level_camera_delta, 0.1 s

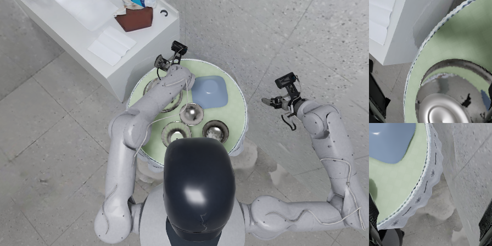R 368 908 441, -36 62 70, 89 0 45, 120. L -87 1008 642, -25 69 68, 86 48 -16, 120. Camera 1142, -1 95 32, 100 1 0

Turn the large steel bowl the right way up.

R500500500500500500501 L500502504500500500501
